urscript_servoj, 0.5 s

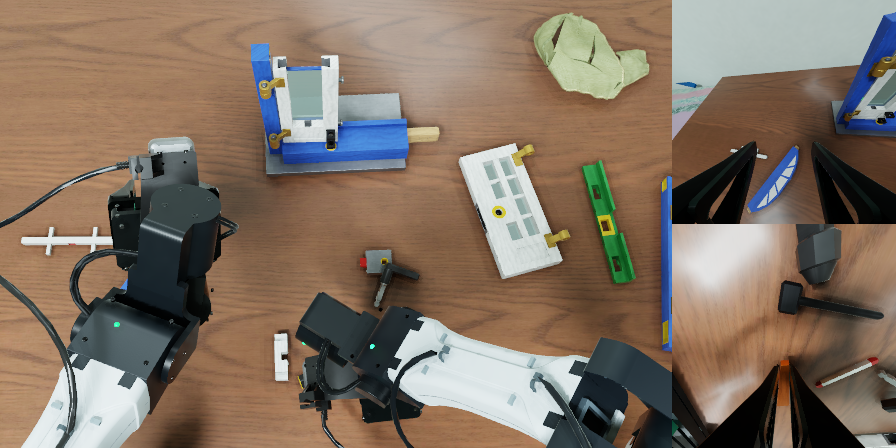R joints 59 101 50 -39 2 -38, 147 -23 16, 3 -2 -100, 99 11 3, 10. L joints -21 61 38 -14 -32 -8, 326 224 210, 82 27 -51, 17 -96 -22, 55. Camera 34 36 901, 34 0 -94, 0 -100 0
servoj([1.0305, 1.7570, 0.8724, -0.6854, 0.0322, -0.6615]) # right
rq_move(228) # right
servoj([-0.3745, 1.0644, 0.6679, -0.2489, -0.5562, -0.1320]) # left
rq_move(102) # left

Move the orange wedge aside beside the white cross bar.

servoj([1.0305, 1.7614, 0.8679, -0.6854, 0.0338, -0.6511]) # right
rq_move(191) # right
rq_move(104) # left
